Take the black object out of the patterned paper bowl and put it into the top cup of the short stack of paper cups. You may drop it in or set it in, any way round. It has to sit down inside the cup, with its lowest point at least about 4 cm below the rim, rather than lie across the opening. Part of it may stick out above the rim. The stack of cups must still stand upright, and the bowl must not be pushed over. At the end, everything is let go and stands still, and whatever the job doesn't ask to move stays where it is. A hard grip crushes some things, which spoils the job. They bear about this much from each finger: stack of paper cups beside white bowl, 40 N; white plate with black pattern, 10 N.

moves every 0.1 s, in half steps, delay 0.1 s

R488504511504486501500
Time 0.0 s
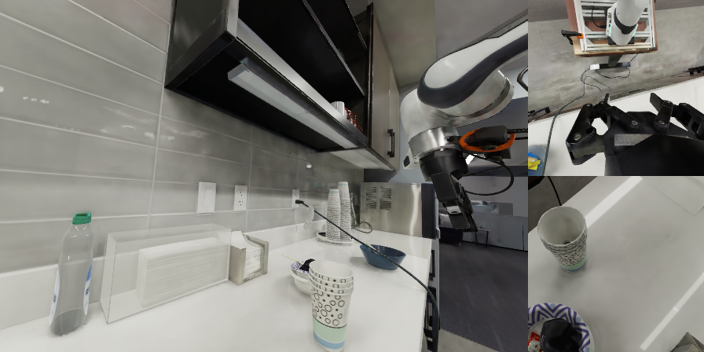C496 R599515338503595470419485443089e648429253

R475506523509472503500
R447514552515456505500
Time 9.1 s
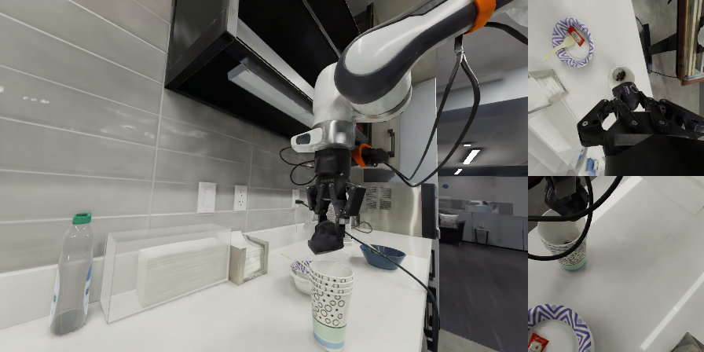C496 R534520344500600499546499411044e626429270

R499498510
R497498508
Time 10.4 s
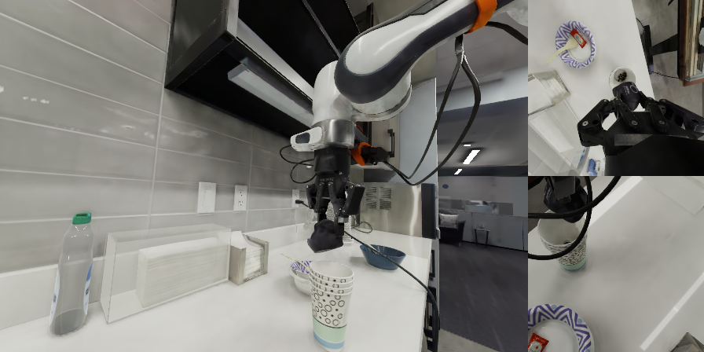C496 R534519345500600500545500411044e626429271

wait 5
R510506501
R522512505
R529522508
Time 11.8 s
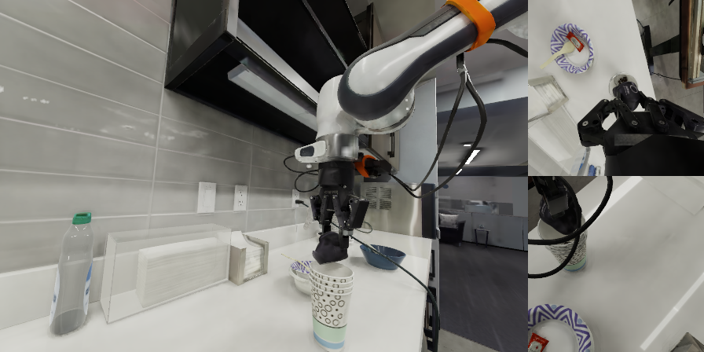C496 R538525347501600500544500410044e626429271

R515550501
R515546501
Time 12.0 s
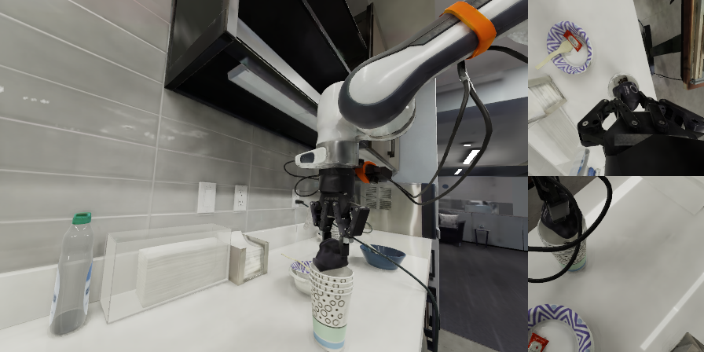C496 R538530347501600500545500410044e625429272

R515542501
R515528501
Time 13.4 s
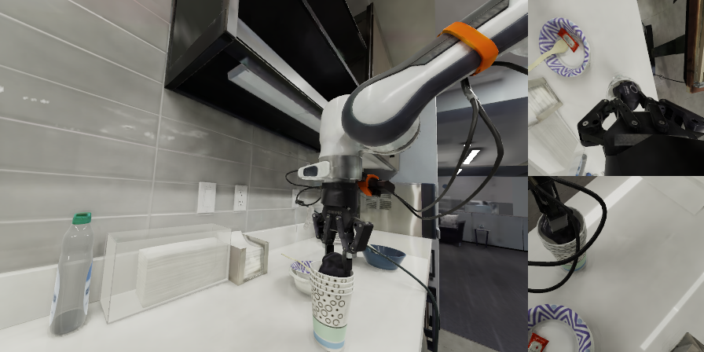C496 R540536347500600500546500411043e624430272

hold
hold
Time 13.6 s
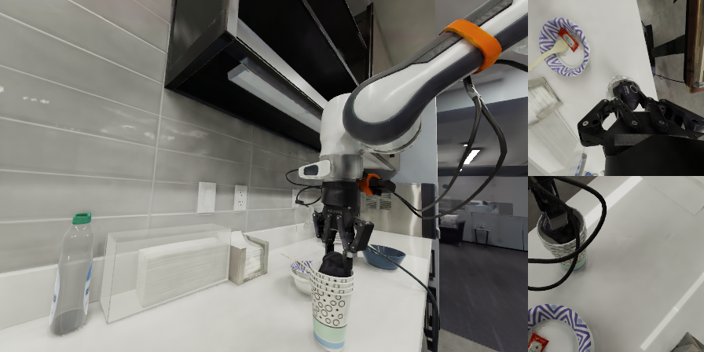C496 R540536347500600500546500411043e625429272

hold
R497502501500500500520
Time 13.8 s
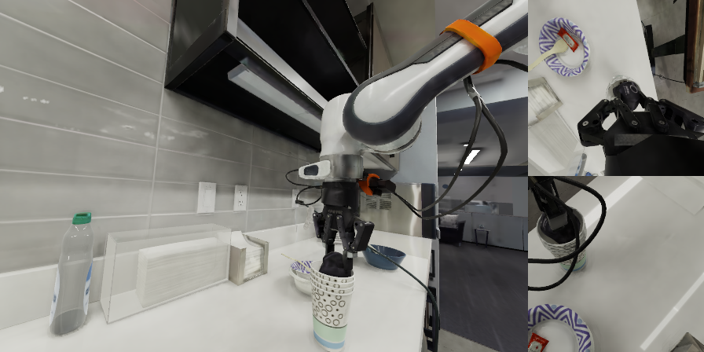C496 R540536347500600500546500411043e625429272

R498502499500500500520
R498502499500500500520
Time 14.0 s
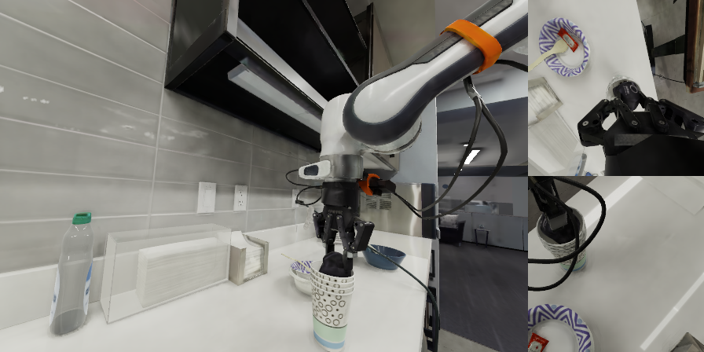C496 R540536347500600500546500411047e625429272

R497502501500500500513
R497502501500500500505
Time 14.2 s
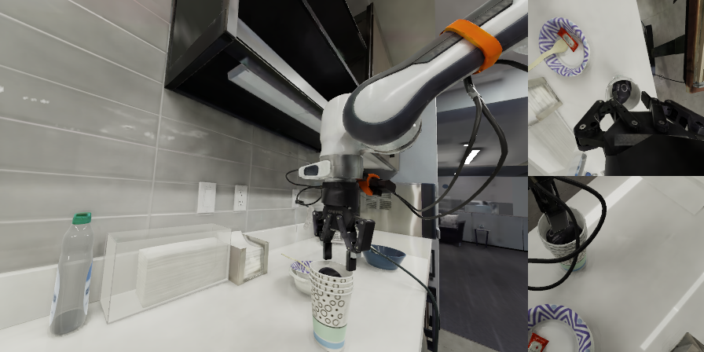C496 R540536347500600500546500411061e625429272

hold
hold
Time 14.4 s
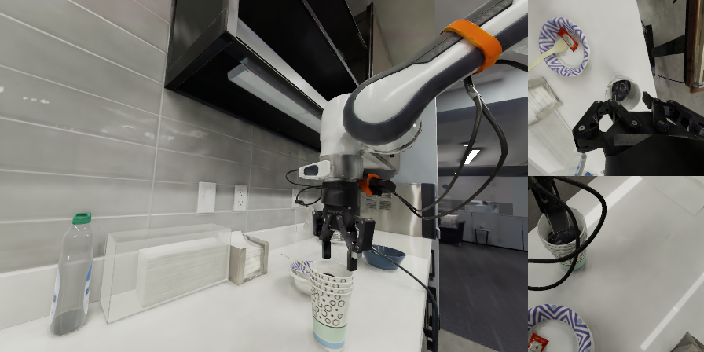C496 R540536347500600500546500411063e625429272

hold
hold
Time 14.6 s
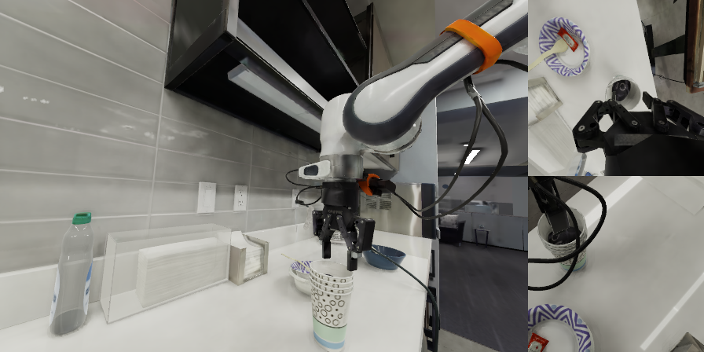C496 R540536347500600500546500411063e625429272

hold
hold
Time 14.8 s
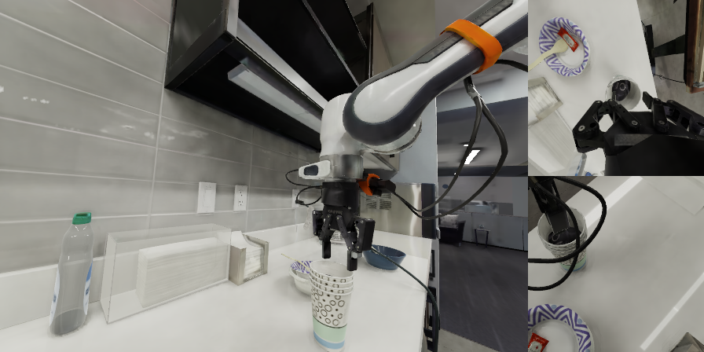C496 R540536347500600500546500411063e625429272

hold
R499484502500500500526
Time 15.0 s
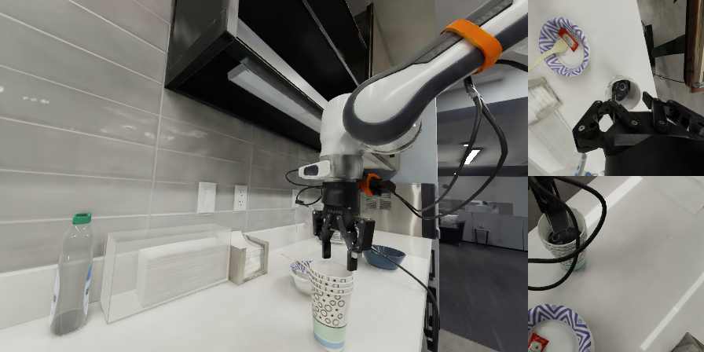C496 R540536347500600500546500411063e625429272

R500468500500500500526
R500436500500500500524
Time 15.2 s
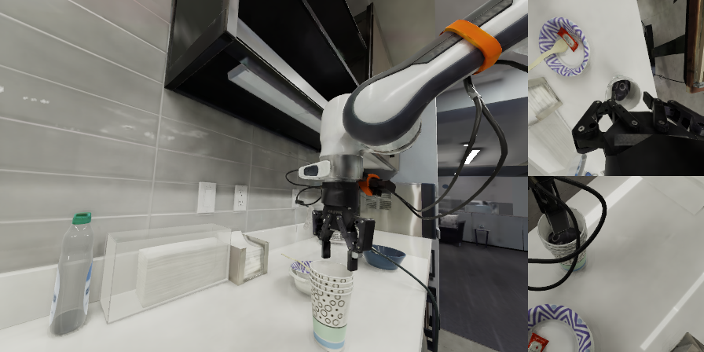C496 R540536347500600500546500411070e625429272

R500404500498500499515
R503398497498500499507
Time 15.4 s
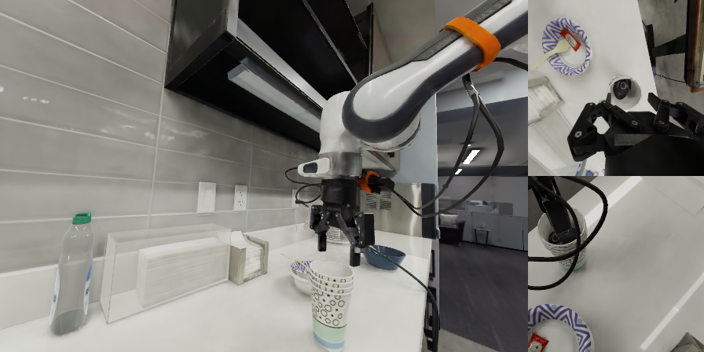C496 R539533347499600501546501411086e625429272

R506404496
R509434492
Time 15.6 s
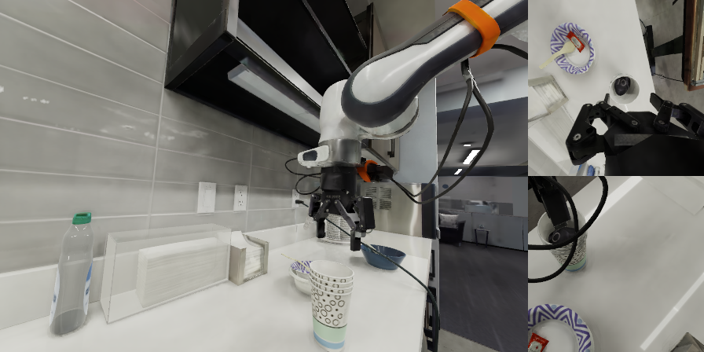C496 R539526348499600501546501411090e627429271

R509462492
R509480492
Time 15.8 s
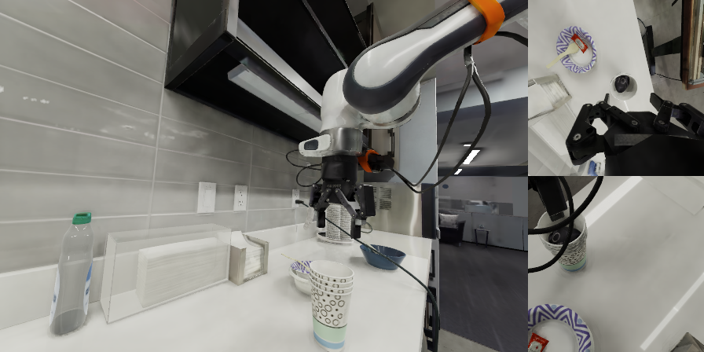C496 R539522348498600502546502411090e628429270

R507488492
R506490494
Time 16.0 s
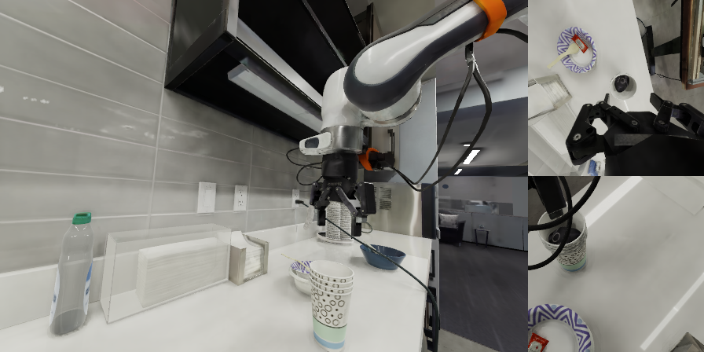C496 R539521348499600502546502411090e628429269

R506488494
R504488495
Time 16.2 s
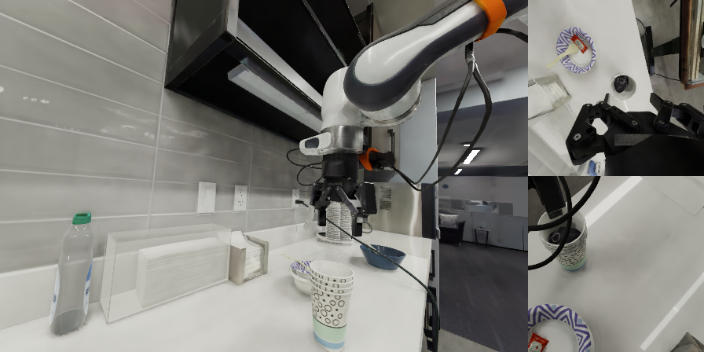C496 R539521347499600501546501411090e628429269

R501490496
R501494498
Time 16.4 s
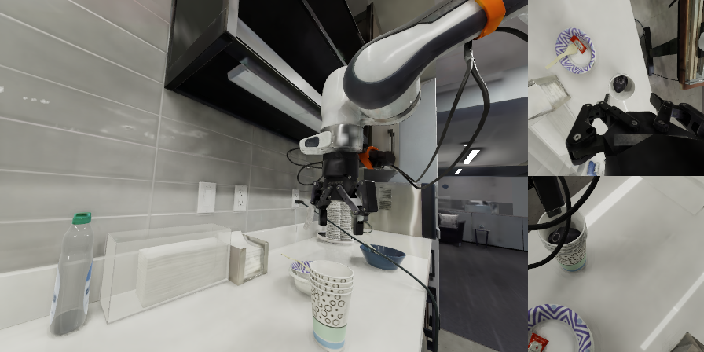C496 R540520347500600500546500411090e628429269

hold
hold
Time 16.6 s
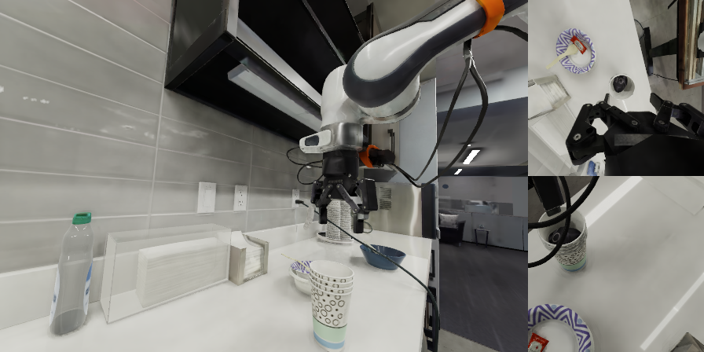C496 R540520347500600500546500411090e628429269

hold
hold
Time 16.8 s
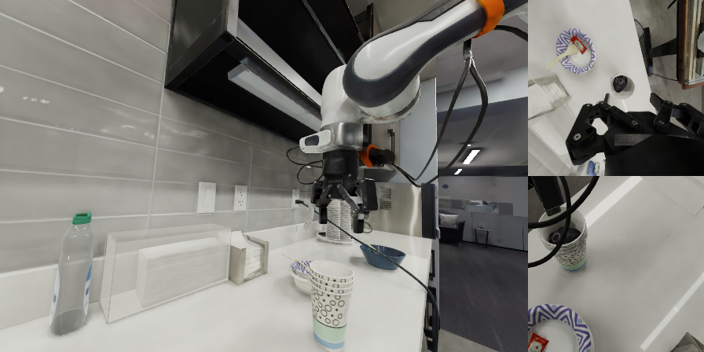C496 R540520347500600500546500411090e628429269

hold
hold
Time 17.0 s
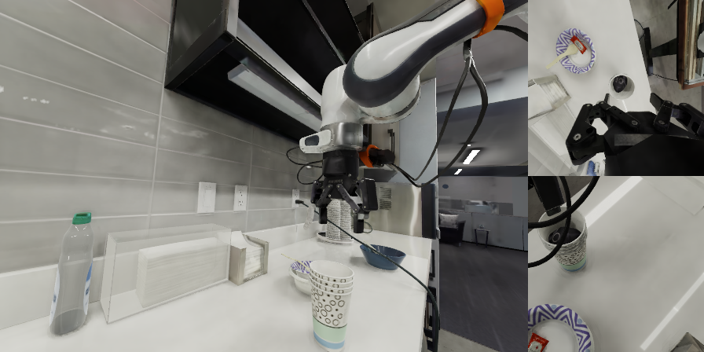C496 R540520347500600500546500411090e628429269

hold
hold
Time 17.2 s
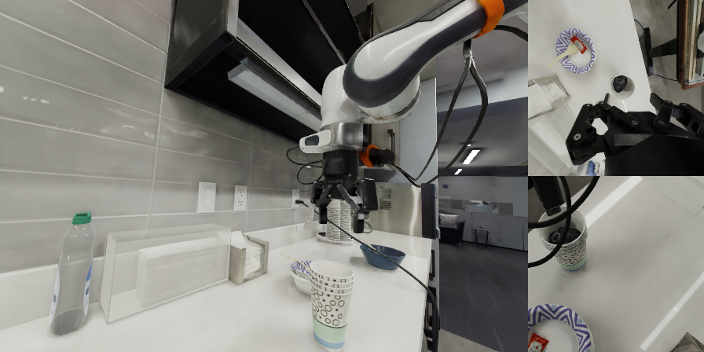C496 R540520347500600500546500411090e628429269

hold
hold
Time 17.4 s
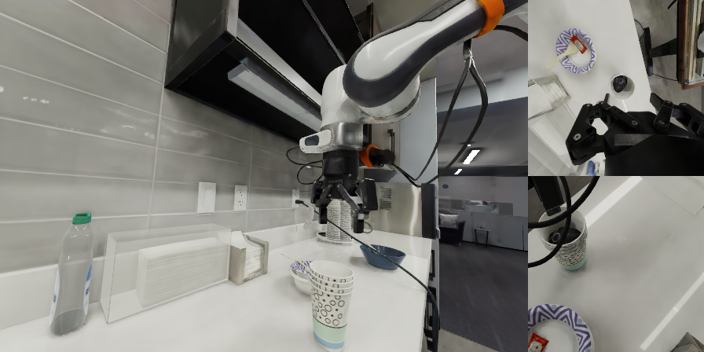C496 R540520347500600500546500411090e628429269

hold
hold
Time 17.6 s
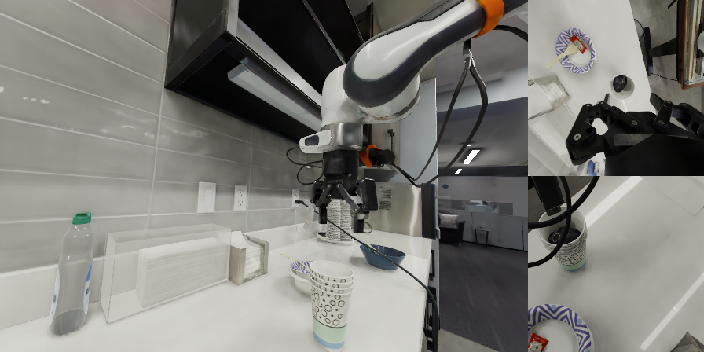C496 R540520347500600500546500411090e628429269

hold
hold
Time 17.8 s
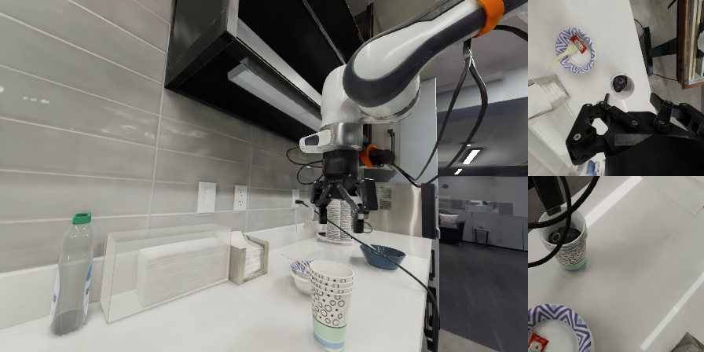C496 R539520347500600500546500411090e628429269

done
